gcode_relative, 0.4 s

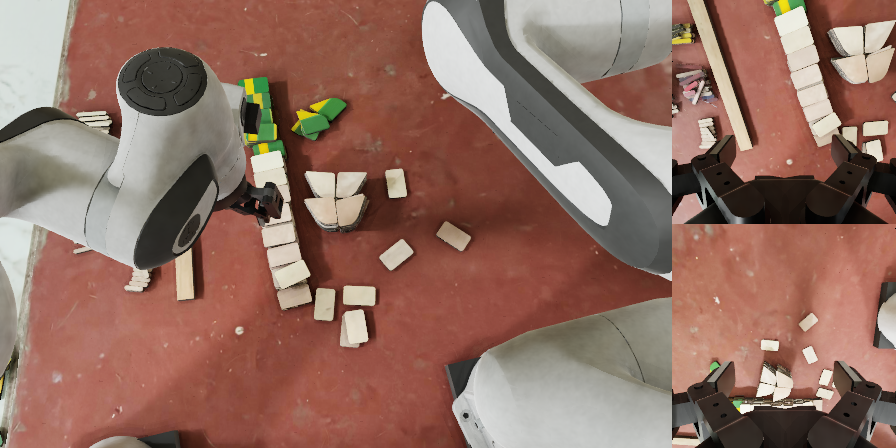R 323 -270 316, -3 0 -100, -100 -1 3, 85. L 298 53 183, 1 0 -100, -36 -93 0, 85. Camera 6 -21 966, 30 -7 -95, -23 -97 0

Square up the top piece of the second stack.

T2 G91 G1 X-25.1 Y-28.7 Z-23.4 A0.1 B-0.5 C11.6 S84.9
